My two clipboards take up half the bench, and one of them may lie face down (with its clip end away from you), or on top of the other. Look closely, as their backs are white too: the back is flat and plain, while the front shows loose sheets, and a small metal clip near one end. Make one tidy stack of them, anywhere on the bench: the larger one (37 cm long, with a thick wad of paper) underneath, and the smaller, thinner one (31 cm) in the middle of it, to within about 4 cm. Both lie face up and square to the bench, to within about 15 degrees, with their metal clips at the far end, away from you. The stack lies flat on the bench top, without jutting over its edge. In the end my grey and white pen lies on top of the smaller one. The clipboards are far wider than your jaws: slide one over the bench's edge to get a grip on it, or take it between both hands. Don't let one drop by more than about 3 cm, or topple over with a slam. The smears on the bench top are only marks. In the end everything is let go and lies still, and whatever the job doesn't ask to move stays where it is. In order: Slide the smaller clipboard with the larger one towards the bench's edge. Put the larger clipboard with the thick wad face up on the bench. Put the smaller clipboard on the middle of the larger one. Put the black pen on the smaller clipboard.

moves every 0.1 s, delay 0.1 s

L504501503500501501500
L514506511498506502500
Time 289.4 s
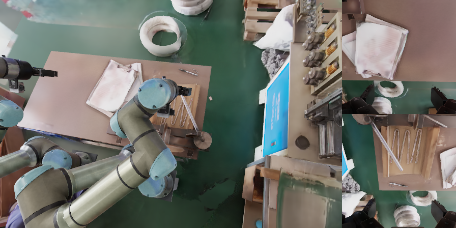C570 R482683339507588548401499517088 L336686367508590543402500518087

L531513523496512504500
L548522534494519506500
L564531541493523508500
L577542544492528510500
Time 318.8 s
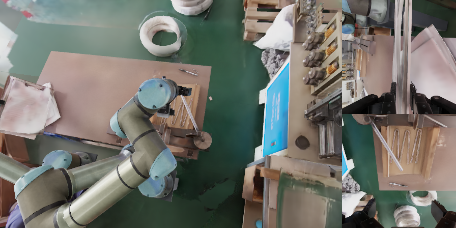C570 R482683339507588548401499517088 L223744357584555495445584503021

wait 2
L510500510501501499490
L537502534501501497490
L577504565501503495490
L618505584501503492490
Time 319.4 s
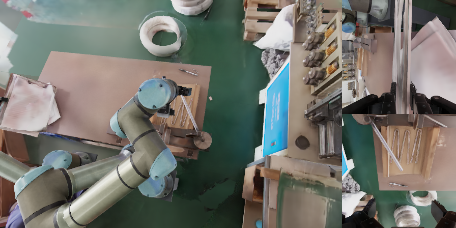C570 R482683339507588548401499517088 L241744372586551494449586505021

L587503558501503494490
L603503551500503493490
L624502546499504492490
L613502539498503492490
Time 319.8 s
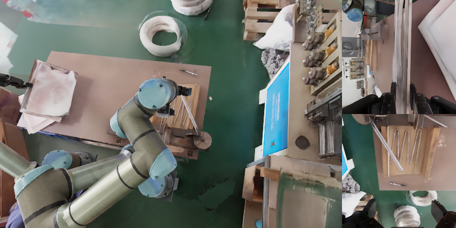C570 R482683339507588548401499517088 L282745393590542490458591507021

L607500523498503492490
L604500511498503493490
L626500507497505491490
L578498499498503494490
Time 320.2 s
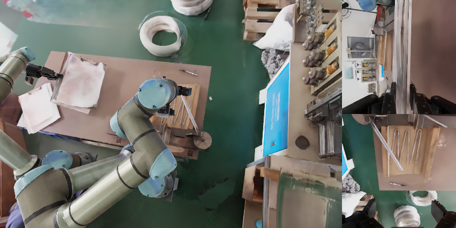C570 R482683339507588548401499517088 L320745397593533485467594506021

L536500499499502497490
L508500500
hold
hold
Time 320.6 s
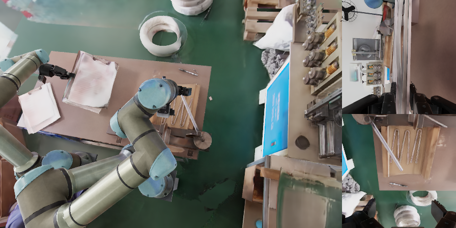C570 R482683339507588548401499517088 L326745397593532484469595506021

hold
L497514502499500499490
L491544505498501495490
L485572505498502492490
L486569503498502492490
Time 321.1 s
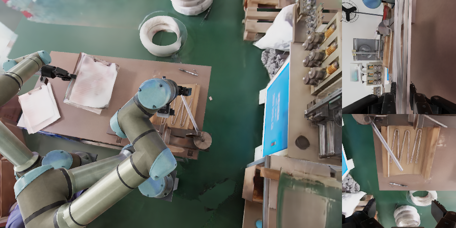C570 R482683339507588548401499517088 L323758398595527482473596504021

L493538500499501496490
L498511500
hold
hold
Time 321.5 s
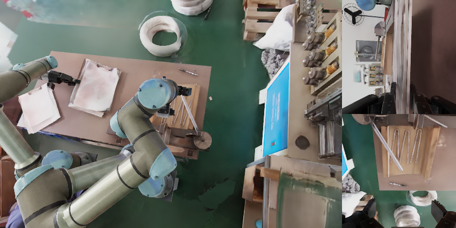C570 R482683339507588548401499517088 L321767398595523481477597504021

hold
L502505500501500506540
L503510499503500512540
L505513498503500517540
L504513498503500517538
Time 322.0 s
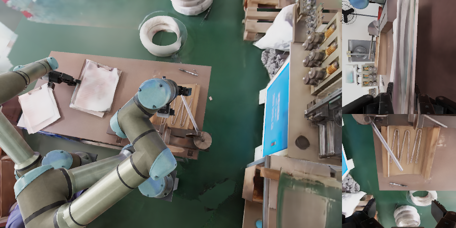C570 R482683339507588548401499517088 L322770398592535482465594507043

L505513499503500517526
L504513499504500516514
L502511499503500514500
L499509499502500511500
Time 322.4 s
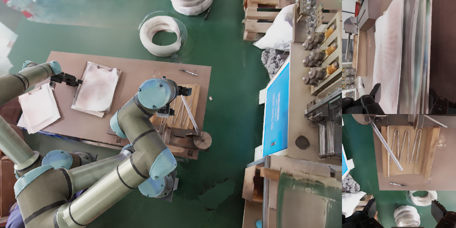C570 R482683339507588548401499517088 L323775398583554484447584510070

L495504501501500506500
L492502501
L490500502
L490501502
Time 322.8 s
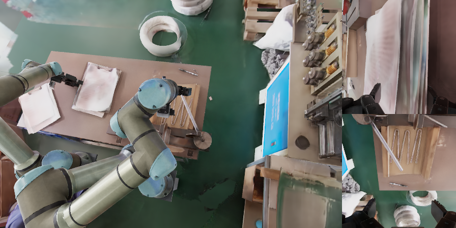C570 R482683339507588548401499517088 L321776398580558485443581511070

L490501502
L490501502
L489499502
L490497502
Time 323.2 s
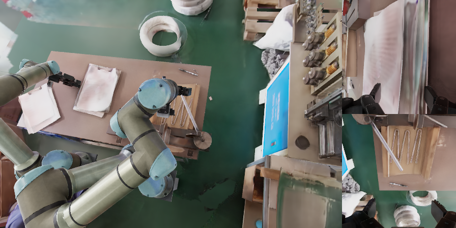C570 R482683339507588548401499517088 L317775399580558485443581511070

L492492501
L495489500
L497486501
L497485501
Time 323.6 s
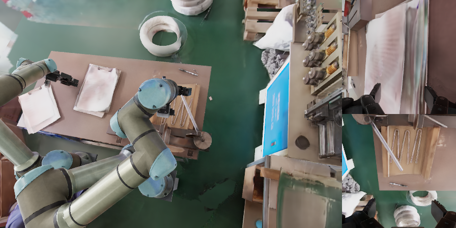C570 R482683339507588548401499517088 L315771400580558484443581510070

L497485501
L497484500
L497484501
L497484501
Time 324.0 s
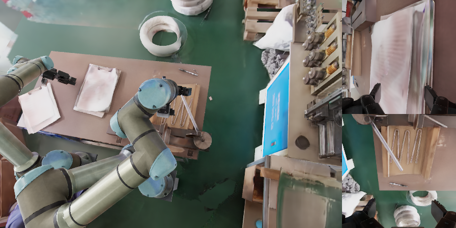C570 R482683339507588548401499517088 L314766400580558484443581510070

L497485501
L498485500
L498485500
L497484501
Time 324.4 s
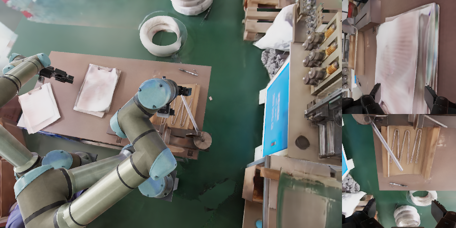C570 R482683339507588548401499517088 L313760400580558484443581510070

L498490501
L499495501
hold
hold
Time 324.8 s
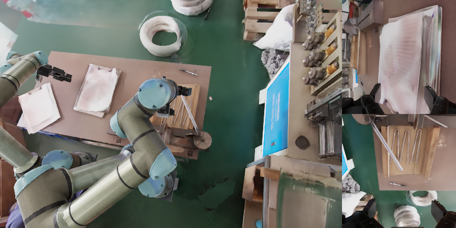C570 R482683339507588548401499517088 L313759400580558485443581511070

L499501496502502502500
L497505487506507506500
L493510474512514511500
L487514463517520516500
L480517457521525521500
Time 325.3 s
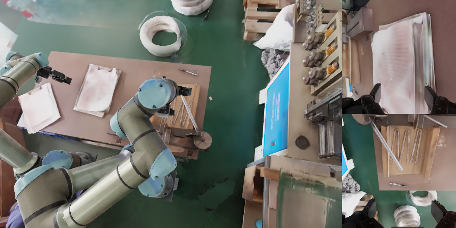C570 R482683339507588548401499517088 L310761392570569482437572529070

L472518455523528525500
L465517456523530527500
L460514459522530528500
L458510464520528528500
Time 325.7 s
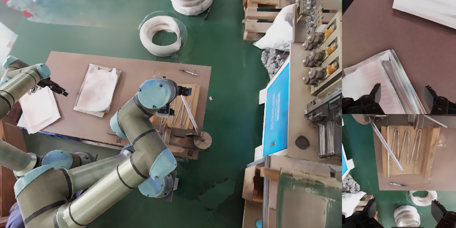C570 R482683339507588548401499517088 L297768375532594487438531572070

L459505470517525526500
L463500475514520523500
L471498481510516518500
L481498488506509512500
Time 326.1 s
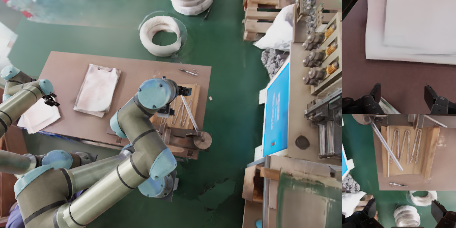C570 R482683339507588548401499517088 L284768366503600499453502588070

L492500495502504505500
L498500499
hold
hold
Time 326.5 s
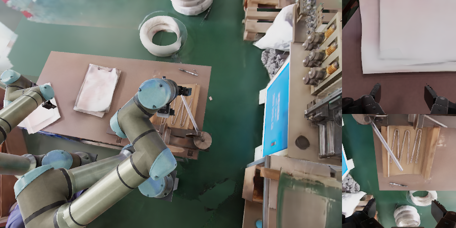C570 R482683339507588548401499517088 L283768365500600500455500589070

hold
L501506500500500500517
L501512500500500500517
L502517499500500500516
L502517499
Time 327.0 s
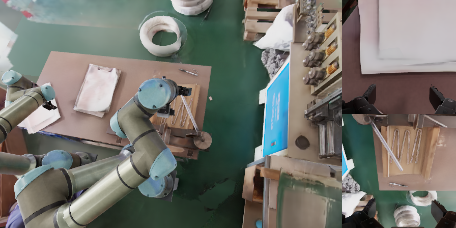C570 R482683339507588548401499517088 L283772366500600500455500589086

L502517499
L502517499500499500500
L502517499
L502517499
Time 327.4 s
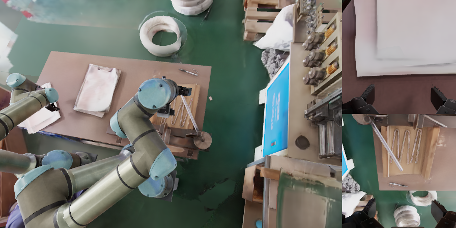C570 R482683339507588548401499517088 L284777366500600501454499589086

L502517499
L502517499
L502517499499499500500
L502517499
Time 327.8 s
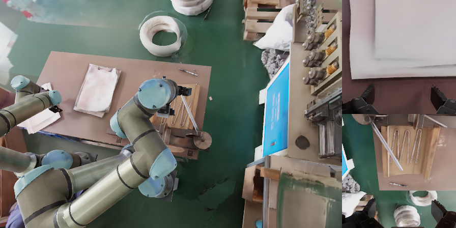C570 R482683339507588548401499517088 L284782366500600500454500589086

L500514498
L497512497
L495507496
L494504496
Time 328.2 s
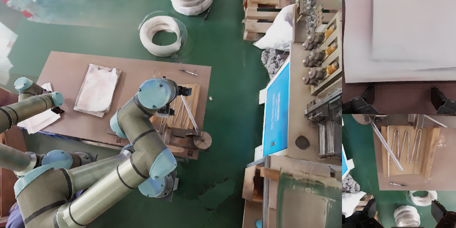C570 R482683339507588548401499517088 L284787365500600500454500589086

L495501496
L495501496
L496501496
L496501496
